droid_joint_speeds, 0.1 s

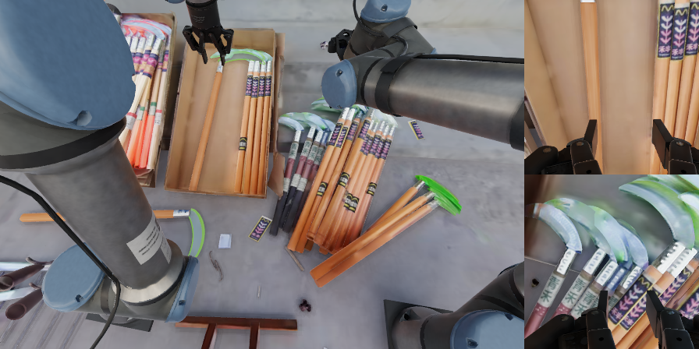R joints -52 -103 -102 -51 82 13, 584 -118 246, 27 4 -96, 39 -92 7, 35. L joints -86 -105 -85 -75 90 3, 626 270 317, 9 0 -100, 0 -100 0, 50. Camera -22 16 738, 53 9 -84, 16 -99 0

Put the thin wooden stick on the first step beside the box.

[0.33, 0.32, -0.35, -0.33, 0.07, 0.16, 0.67, 0.00, 0.00, 0.00, 0.00, 0.00, 0.00, 0.43]
